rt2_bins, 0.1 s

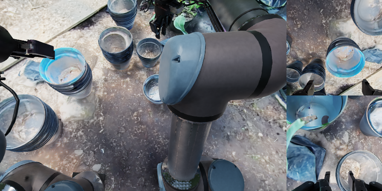R 643 -152 177, -19 4 -98, -58 80 15, 36. L 376 246 442, 44 -6 -90, 16 99 1, 87. Camera 79 -12 789, 38 -3 -92, -12 -99 -2

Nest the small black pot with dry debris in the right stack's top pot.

0 128 129 125 131 127 128 150 128 128 128 128 128 128 1
